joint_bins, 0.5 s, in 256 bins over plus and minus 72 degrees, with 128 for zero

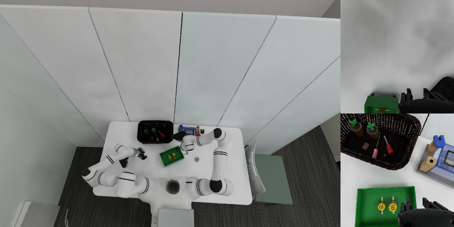R joints 92 84 2 98 -111 43 81, 330 -58 115, 25 12 -96, 42 -91 0, 28. L joints -11 -72 -63 -113 -64 63 17, 272 217 112, 21 -31 -93, 83 56 1, 27. Camera -141 22 1462, 50 1 -86, 3 -100 1

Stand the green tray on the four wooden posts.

123 130 125 130 119 128 133 120 128 128 128 128 128 128 128 110
